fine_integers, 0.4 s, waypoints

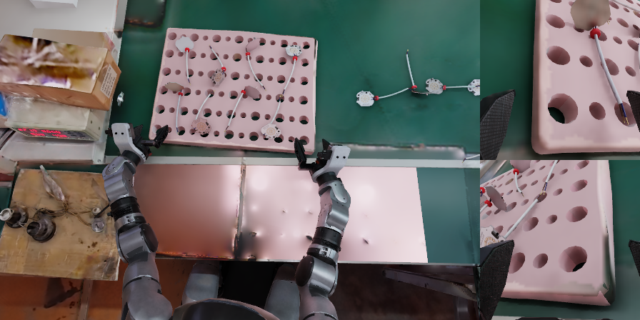R 452 -108 52, 87 41 -27, 26 -86 -44, 82. L 417 318 51, 90 -13 -41, 2 -93 36, 82. Camera 162 -4 861, 25 8 -97, 19 -98 -3
45202,-10824,5244,-21536,406,-14674,8220,41709,31763,5086,23943,3098,15041,8220

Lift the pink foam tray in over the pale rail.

45274,-10688,5402,-21528,334,-14664,8220,41789,31644,4977,23976,3125,15020,8220
